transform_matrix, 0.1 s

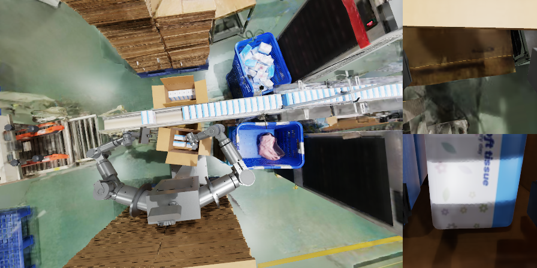R 330 -145 195, 11 -3 -99, 97 -21 11, 64. L 416 295 308, -13 -50 -86, -98 19 3, 65. Camera 336 -214 1592, 4 -1 -100, -10 -99 0
right matrix: 0.210 0.972 0.108 0.330 0.978 -0.207 -0.035 -0.145 -0.011 0.113 -0.994 0.195; gripper: 0.064
left matrix: -0.145 -0.981 -0.125 0.416 -0.845 0.189 -0.501 0.295 0.515 0.033 -0.857 0.308; gripper: 0.065

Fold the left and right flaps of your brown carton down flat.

right matrix: 0.211 0.971 0.108 0.330 0.977 -0.209 -0.033 -0.144 -0.010 0.113 -0.994 0.201
left matrix: -0.145 -0.981 -0.125 0.416 -0.845 0.189 -0.500 0.294 0.514 0.033 -0.857 0.308; gripper: 0.064
